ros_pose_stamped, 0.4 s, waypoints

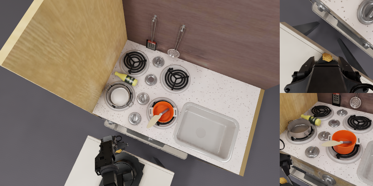R 74 61 59, -6 -5 -100, 61 -79 0, 52. Camera 144 -15 772, 23 11 -97, 40 -91 -1
pose: {position: {x: 0.0740, y: 0.0612, z: 0.0586}, orientation: {x: 0.945, y: 0.323, z: -0.038, w: 0.011}}
gripper: {position: 0.0519}

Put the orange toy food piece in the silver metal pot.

pose: {position: {x: 0.0717, y: 0.0569, z: 0.0269}, orientation: {x: 0.947, y: 0.319, z: -0.038, w: 0.015}}
gripper: {position: 0.0523}
